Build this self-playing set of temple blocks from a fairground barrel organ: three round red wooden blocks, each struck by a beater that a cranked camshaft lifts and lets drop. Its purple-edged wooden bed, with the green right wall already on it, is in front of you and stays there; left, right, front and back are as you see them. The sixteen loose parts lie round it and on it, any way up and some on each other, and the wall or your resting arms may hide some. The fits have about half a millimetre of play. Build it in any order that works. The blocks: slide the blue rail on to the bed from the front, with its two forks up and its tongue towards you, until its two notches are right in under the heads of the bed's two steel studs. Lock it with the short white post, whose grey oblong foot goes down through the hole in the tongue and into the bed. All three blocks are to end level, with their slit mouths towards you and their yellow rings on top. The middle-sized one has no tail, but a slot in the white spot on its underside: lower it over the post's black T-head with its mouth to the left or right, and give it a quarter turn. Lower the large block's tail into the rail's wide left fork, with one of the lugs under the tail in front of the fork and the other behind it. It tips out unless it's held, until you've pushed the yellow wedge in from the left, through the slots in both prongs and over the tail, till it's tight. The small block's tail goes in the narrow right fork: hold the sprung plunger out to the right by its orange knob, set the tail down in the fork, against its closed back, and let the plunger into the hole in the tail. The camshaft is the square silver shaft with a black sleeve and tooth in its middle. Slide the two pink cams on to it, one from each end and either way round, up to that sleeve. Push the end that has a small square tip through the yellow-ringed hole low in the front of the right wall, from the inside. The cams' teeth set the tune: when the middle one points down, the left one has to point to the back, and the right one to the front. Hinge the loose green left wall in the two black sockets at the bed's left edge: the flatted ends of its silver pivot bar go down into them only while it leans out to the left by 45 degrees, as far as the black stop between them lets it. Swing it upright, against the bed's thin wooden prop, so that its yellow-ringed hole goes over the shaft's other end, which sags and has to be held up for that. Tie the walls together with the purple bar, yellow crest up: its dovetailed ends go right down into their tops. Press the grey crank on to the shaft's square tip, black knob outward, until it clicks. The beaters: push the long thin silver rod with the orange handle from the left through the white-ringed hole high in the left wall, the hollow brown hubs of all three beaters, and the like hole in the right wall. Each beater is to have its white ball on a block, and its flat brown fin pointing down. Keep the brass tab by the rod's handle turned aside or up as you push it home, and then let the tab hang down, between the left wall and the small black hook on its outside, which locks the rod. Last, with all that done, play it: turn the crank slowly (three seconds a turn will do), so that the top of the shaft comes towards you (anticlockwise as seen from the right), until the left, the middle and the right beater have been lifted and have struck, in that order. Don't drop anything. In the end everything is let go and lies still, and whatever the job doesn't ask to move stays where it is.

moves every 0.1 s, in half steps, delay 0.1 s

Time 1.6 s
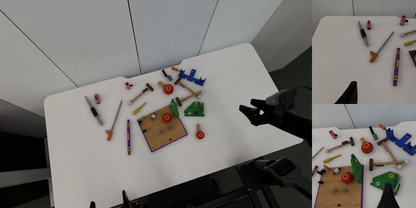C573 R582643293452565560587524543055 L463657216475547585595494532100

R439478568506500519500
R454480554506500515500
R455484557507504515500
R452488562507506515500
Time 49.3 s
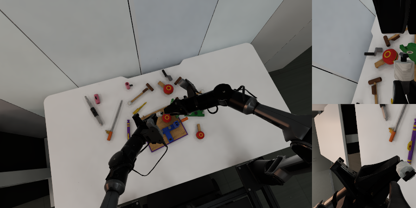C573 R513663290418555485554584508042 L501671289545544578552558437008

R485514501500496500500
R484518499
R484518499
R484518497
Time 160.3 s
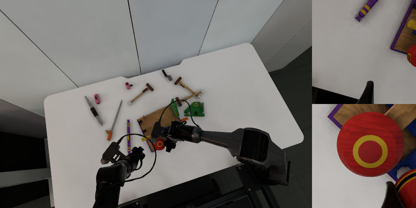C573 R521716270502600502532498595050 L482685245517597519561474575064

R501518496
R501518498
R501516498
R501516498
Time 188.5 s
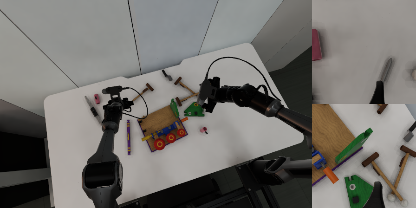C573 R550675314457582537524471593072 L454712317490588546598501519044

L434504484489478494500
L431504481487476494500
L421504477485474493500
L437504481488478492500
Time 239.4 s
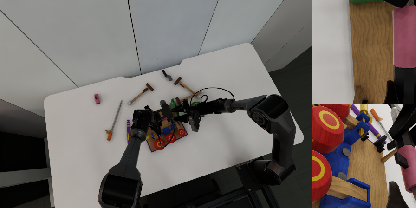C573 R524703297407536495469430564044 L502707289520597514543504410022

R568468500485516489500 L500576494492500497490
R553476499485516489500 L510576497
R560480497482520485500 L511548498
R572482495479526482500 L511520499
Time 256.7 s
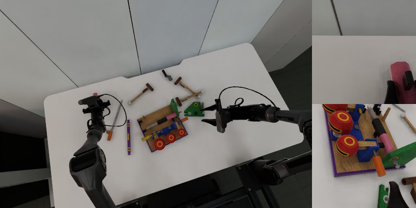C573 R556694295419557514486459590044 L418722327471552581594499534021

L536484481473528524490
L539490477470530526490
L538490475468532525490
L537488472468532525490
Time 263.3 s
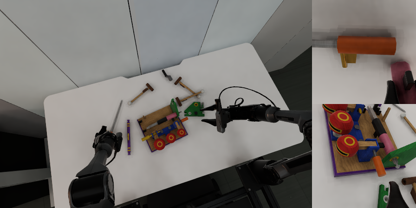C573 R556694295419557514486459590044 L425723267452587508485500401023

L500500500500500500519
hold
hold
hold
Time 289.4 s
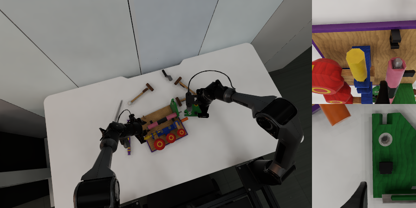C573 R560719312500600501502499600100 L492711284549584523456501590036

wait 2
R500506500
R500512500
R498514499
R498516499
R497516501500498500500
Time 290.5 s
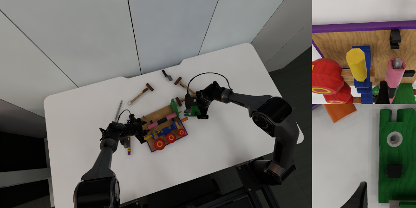C573 R561723311502600498501502600100 L492711284549584523456501590036

R496516507
R496518507
R496516507
R497516508
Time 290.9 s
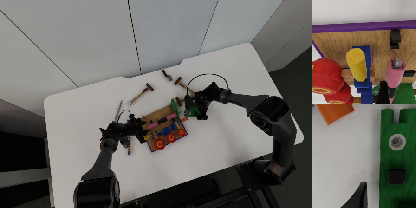C573 R561726311502600498501502600100 L492711284549584523456501590036

R497516508
R497516508
R497510508
R497504508
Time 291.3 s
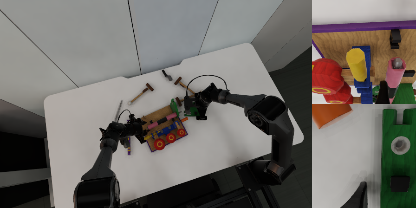C573 R561729311502600498501502600100 L492711284549584523456501590036

R497502508
R497500508
R498500506
R501500504
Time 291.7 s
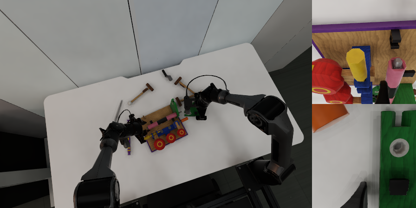C573 R560729311501600499501501600100 L492711284549584523456501590036

hold
hold
R502500501500500500460
R500500500500500500460
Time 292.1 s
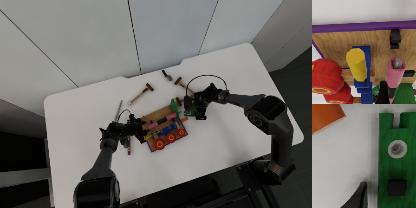C573 R560729311501600499501501600092 L492711284549584523456501590036

R500500500500500500460
R501500498500500500460
R501500498500500500460
R500500500500500500460
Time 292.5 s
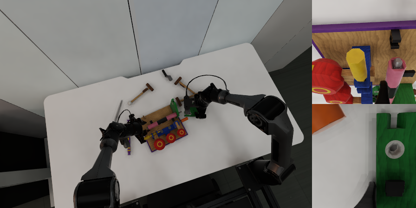C573 R560729311501600499501501600083 L492711284549584523456501590036

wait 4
R501488498 L502482507506508502500
R500476500 L504462512512516502500
R497454503502498501490 L507436517521526505500
R493432508506498502490 L509418522527534507500
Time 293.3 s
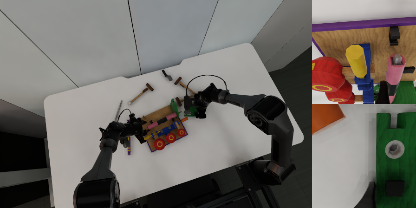C573 R560728312500600500501500600083 L492708284550584523460498592036

R479406518516492508490 L512408521530538510500
R464390530525486513490 L511406518532538513500
R456380536533480515490 L508410513532538513500
R454378537537478517490 L507416511531538515500
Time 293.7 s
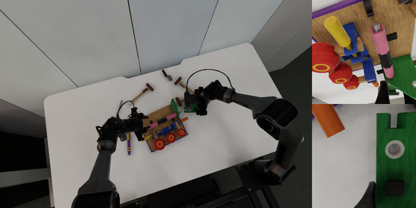C573 R557715315496600508498492600083 L494694287551582526479482596036

R452386536540478518490 L506426506531540515500
R449396538542480519490 L506432506530540517500
R446414534544480521490 L507440504530538517500
R447426531544478521490 L507446504532538517500
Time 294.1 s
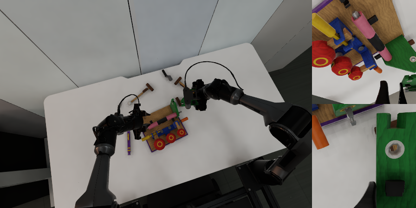C573 R549699321485595527488472595083 L495683288550582529501466594036

R446438522541478522490 L507452504532538517500
R444444517539478522490 L506456506532538517500
R438448508538476524490 L506462506532538517500
R434450503536476525490 L506464506532538517500
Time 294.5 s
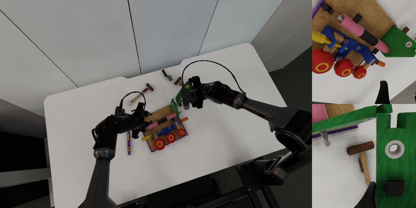C573 R541692325471585543481451585083 L496677288550581531523453585036

R431452491533474528490 L508468507532538517500
R431454485530472529490 L508468507534538518500
R429454472527468532490 L508470507534538518500
R429454465525466532490 L508474507534538518500
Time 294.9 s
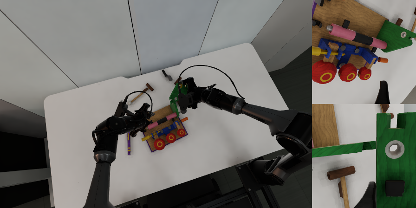C573 R531687324454573551477435572083 L498674287550580533544444570036

R429454453523466533490 L508478507534536518500
R432454445518464534490 L508480509533536520500
R435452436516462535490 L508482509533536520500
R441454431512464532490 L508484509530532517500
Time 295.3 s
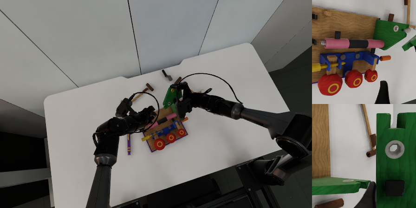C573 R521684317434559547475424560083 L499671287550579535562439549036

R457460447509474524490 L504488508523524512500
R467464453506478521490 L504488508520518509500
R474466457504480520490 L504488508518516508500
R477468456502482518490 L506486508518514508500
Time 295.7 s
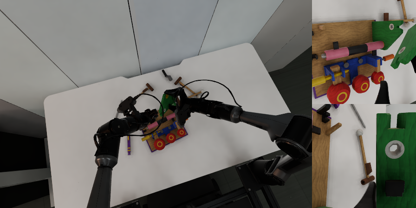C573 R514681309421549538476419554083 L500671287549579537573439532036

R478470459503484516490 L505486510517512506500
R482472466502486513490 L503488510515510505500
R487474477502490511490 L501490509511506504500
R491476484501494509490 L504488508516514508500
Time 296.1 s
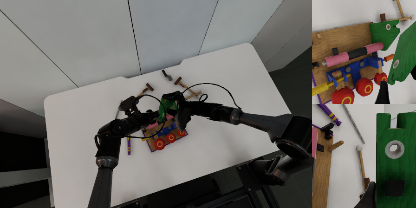C573 R512679304416544532477417551083 L500671287549578538577440523036

R493480489500496506490 L506486508525522513500
R494480492500498506490 L508484507530530517500
R496480492500498506490 L510484508534532518500
R496480492500498506490 L509482510534532518500
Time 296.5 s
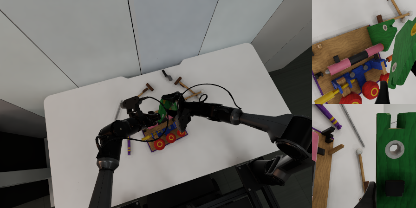C573 R511678303415543531477417551083 L501670287549578540583444506036

R496484494 L509482510533532520500
R498490495 L508482509533532520500
R499496497 L508484507532532519500
L506486508523522512500
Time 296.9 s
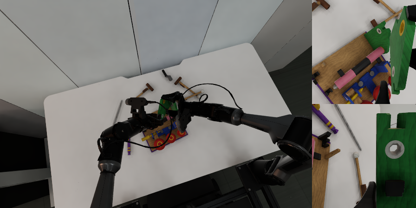C573 R511676302414541530478416551083 L503669287549576542587455481036

L504488508515510505500
L501488509508502501500
L499490508
L499490508
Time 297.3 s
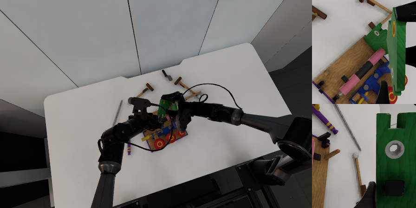C573 R511676302414541530478416551083 L503669287549576543587460471036

L499490508
L500490506
L501492504
L499494504
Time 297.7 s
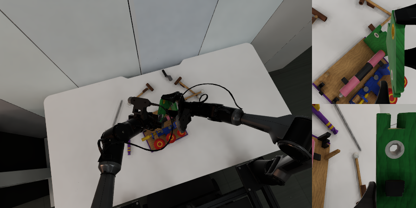C573 R511676302414541530478416551083 L503668288549575544587460471036

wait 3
L502502505
L506506508
L508510509
L509514510
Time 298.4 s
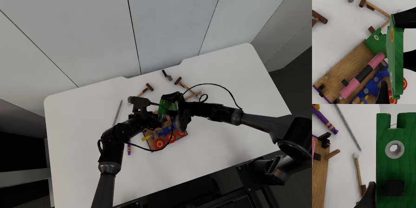C573 R511676302414541530478416551083 L503667289549574546587460471036

L511518510
L511518510
L509520510
L509522510
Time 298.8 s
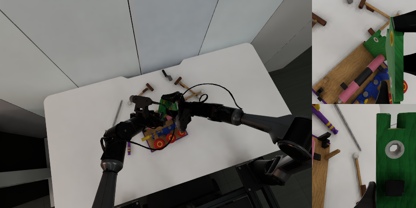C573 R511676302414541530478416551083 L505669290549574546587460471036

L511522510
L509522510
L509520510
L509520510
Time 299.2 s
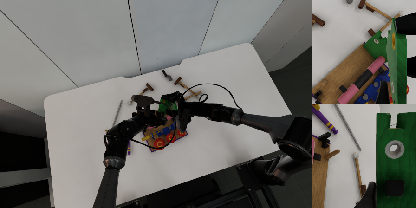C573 R511676302414541530478416551083 L506671291549574546587460471036

L512522508
L510520508
L508518507
L507518504
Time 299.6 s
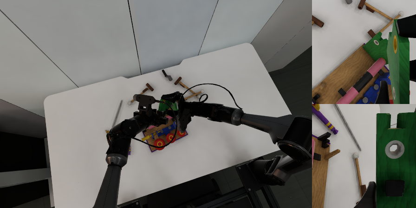C573 R511676302414541530478416551083 L507673293549574546587460471036

L505514504
L504512501
L504510501498502499465
L504510501498502499465
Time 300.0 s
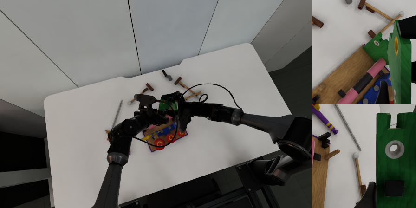C573 R511676302414541530478416551083 L508673293549574546587460471029

L502510501498502499479
L503510499498500499492
L503510499497500501492
L503508499497500501492
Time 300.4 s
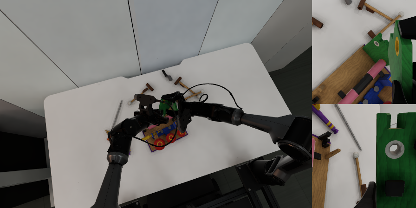C573 R511676302414541530478417551083 L508674293550574546587460471010

L503506499
L503506499
L501506498
L501506498
L501506498
L501504498
R498498499 L501504498
L501504498
L501504498
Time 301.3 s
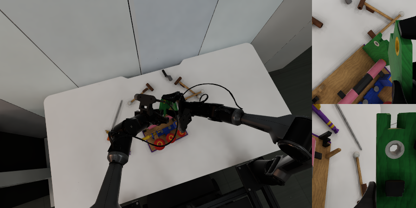C573 R511676302414541530478417551083 L508674293550574546587460471010

L501504498
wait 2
R500502500
R504506501499502497490
R504506501499500497516
R502506501501500498516
R502504501501502498513
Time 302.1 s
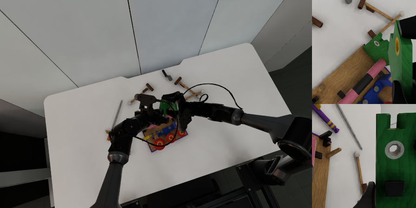C573 R511677302414541530478417551090 L508675293549574545587460471010

R503504503 L495492502
R505506504 L495490502
R506506506 L495490502
R506506506 L495490502
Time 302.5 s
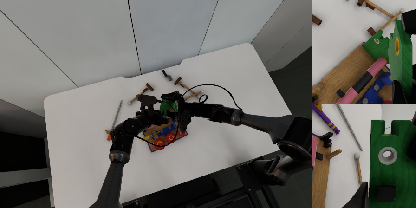C573 R511677301414541530477416550097 L509676293549575544587460471010

R506506506 L496492501
R507506504 L497492501
R506506502 L500492500
R504506501 L500494500
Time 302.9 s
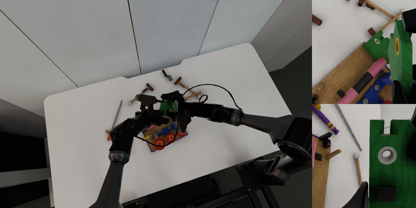C573 R511676302414541530478416550097 L509675293549575545587460471010

R504506499 L500494500
R504506499 L500494500
R503504499 L500496500
L499496502
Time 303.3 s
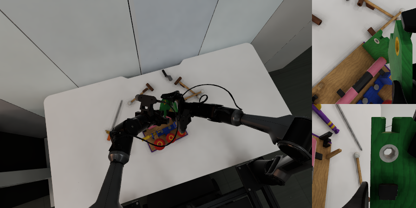C573 R511677302414541531478416550097 L508675293549575545587460471010

hold
hold
hold
R510496495 L484502505506502508492
R522490493 L468506508511502518492
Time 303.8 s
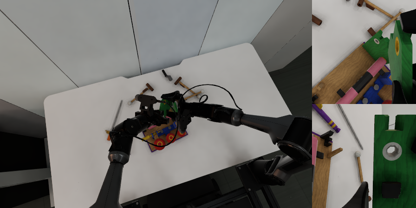C573 R511677301414542531477417550097 L508675293549575545587460471010

R538484488 L447508514518504529492
R549478485 L432512515521506537492
R534482486 L425510517524508542492
R515488493 L422506518525508544492
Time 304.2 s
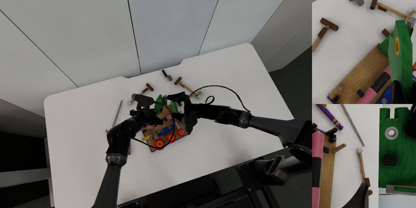C573 R517675300415543531477417551097 L501676294541577550590475465010

R501492496 L422502518524510546492
R499494497 L424498518524510546492
R498494499 L427494517524510546492
R498496499 L427490517524512546492
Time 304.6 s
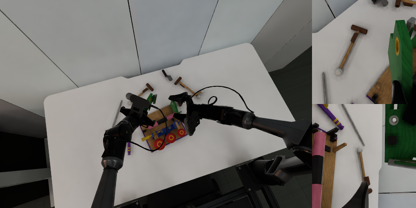C573 R519674299415543531477417551097 L489676297526578558591501458010

L431486517524512546492
L433484515525514544492
L438480515525514544492
L440476514524516546492
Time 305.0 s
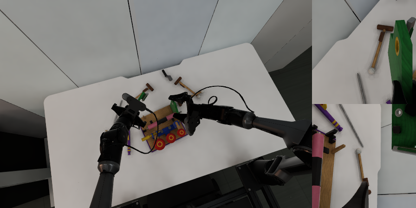C573 R518674299414541531478417551097 L478674299512574566584528453010

L444472515524516546492
L447472514522516546491
L453470514522516546492
L456470512521518545491
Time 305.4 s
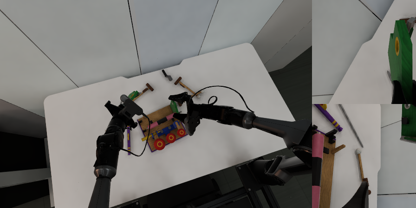C573 R518674299414541531478417551097 L469670301502568573570552450010

L460470512521518545491
L463470509521520545491
L470472509521520545491
L474472508518522546491
